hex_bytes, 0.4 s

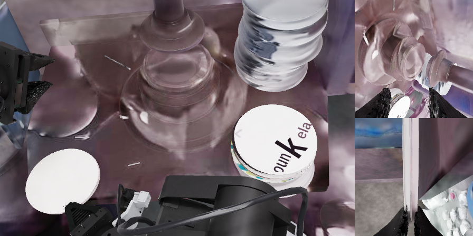R -238 686 320, -72 13 68, 10 99 -9, 9. L -232 451 430, 41 59 70, 28 -81 51, 38. Camera 705, -6 80 60, 100 8 0

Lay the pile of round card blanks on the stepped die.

8027DE7F980C803807FFF80080080080080080099A
